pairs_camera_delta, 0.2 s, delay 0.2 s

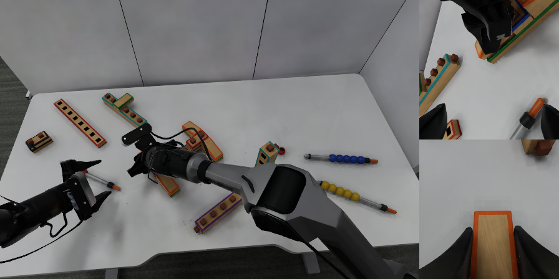R -178 48 760, -41 0 91, 76 -55 34, 31. L -277 99 676, 43 -26 86, 22 96 18, 77. Camera 704, -1 -54 -84

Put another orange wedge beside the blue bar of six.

R: position x=+13 y=+19 z=+22 rotation rx=-2.3 ry=+3.4 rz=-1.2 grip=-31 | L: position x=+0 y=+0 z=+0 rotation rx=+0.1 ry=-0.1 rz=+0.0 grip=+1
